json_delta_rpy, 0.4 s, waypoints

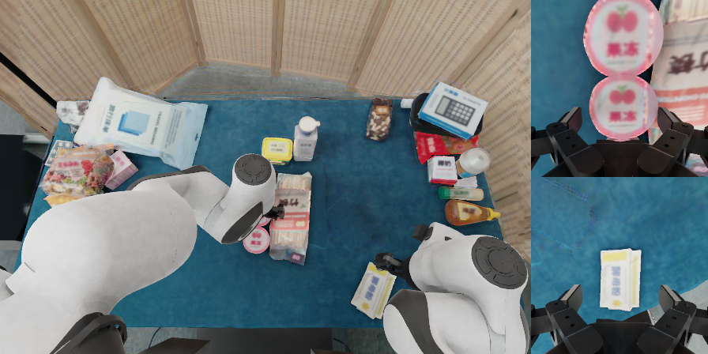R 301 -317 137, 0 0 -100, -41 -91 0, 85. L 445 29 40, -3 0 -100, -4 -100 0, 84. Camera 243 -10 879, 36 3 -93, 7 -100 0

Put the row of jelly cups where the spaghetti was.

{"right": {"position": {"x": 0.1, "y": 0.1, "z": 0.0}, "rotation": {"roll": 0.4, "pitch": 0.0, "yaw": 0.0}}, "left": {"position": {"x": 8.3, "y": -4.2, "z": -8.8}, "rotation": {"roll": -0.2, "pitch": -1.6, "yaw": 0.0}, "grip": 1.00}}
